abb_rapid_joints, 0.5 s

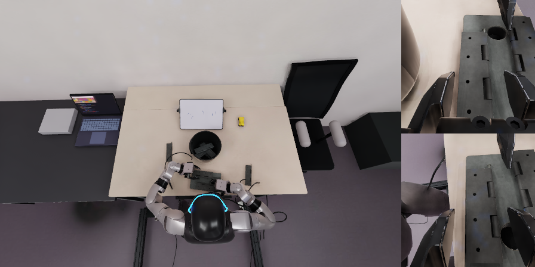R joints -6 -50 20 -44 21 38 46, 163 -31 53, 13 84 -53, 99 -17 -2, 51. L joints -41 49 -38 6 -28 6 -71, 243 35 51, -15 -84 -52, -99 16 1, 50. Camera 48 17 1081, 40 0 -92, -4 -100 -1
T_ROB_R: MoveAbsJ [-5.5,-49.9,19.9,-44.1,21.3,37.9,45.5], vmax, fine, tool0;
T_ROB_R: g_MoveTo 51.3;
T_ROB_L: MoveAbsJ [-40.9,49.3,-37.8,5.9,-28.2,6.0,-71.5], vmax, fine, tool0;
T_ROB_L: g_MoveTo 50.5;

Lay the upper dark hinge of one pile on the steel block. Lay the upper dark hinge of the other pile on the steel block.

T_ROB_R: MoveAbsJ [-5.6,-49.9,19.7,-44.2,21.5,37.9,45.4], vmax, fine, tool0;
T_ROB_L: MoveAbsJ [-41.0,49.4,-37.6,5.6,-28.2,6.2,-71.5], vmax, fine, tool0;
T_ROB_L: g_MoveTo 51.3;
